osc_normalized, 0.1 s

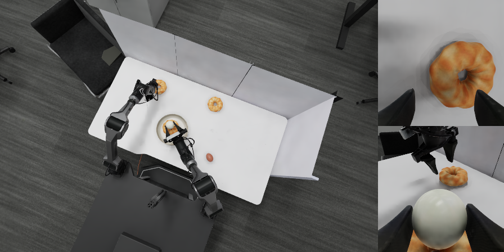R 327 98 157, 61 76 -22, 78 -63 1, 47. L 509 305 76, 34 1 -94, 94 0 34, 55. Camera 143 -98 1387, 18 8 -98, 40 -92 0

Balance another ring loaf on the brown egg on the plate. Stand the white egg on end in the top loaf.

[0.000, 0.000, 0.000, 0.000, 0.000, 0.000, 0.15, 0.000, 0.000, 0.000, 0.000, 0.000, 0.000, -0.13]
